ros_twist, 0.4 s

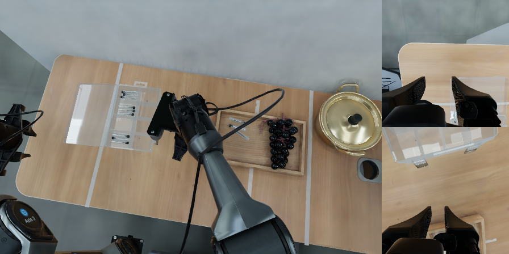R 331 48 71, 5 4 -100, 98 -20 4, 25. L 224 446 106, 3 3 -100, 100 6 3, 49. Camera 165 8 750, 27 5 -96, 18 -98 0

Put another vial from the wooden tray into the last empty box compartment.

right_twist: {linear: {x: 0.031, y: -0.145, z: -0.001}, angular: {x: -0.04, y: 0.06, z: -0.16}}
right_gripper: {position: 0.026}
left_twist: {linear: {x: 0.000, y: 0.000, z: 0.000}, angular: {x: 0.00, y: 0.00, z: 0.00}}
left_gripper: {position: 0.050}
